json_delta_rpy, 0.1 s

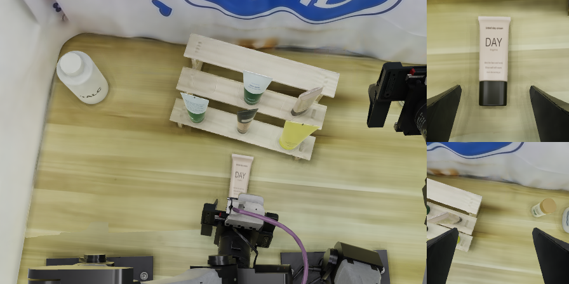R 277 -275 298, 83 0 -56, 1 -100 1, 87. L 128 -44 27, 87 -15 -48, -18 -98 -1, 81. Camera 80 6 905, 20 -1 -98, -3 -100 0

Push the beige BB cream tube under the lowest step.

{"left": {"position": {"x": 0.0, "y": 0.8, "z": 0.1}}}
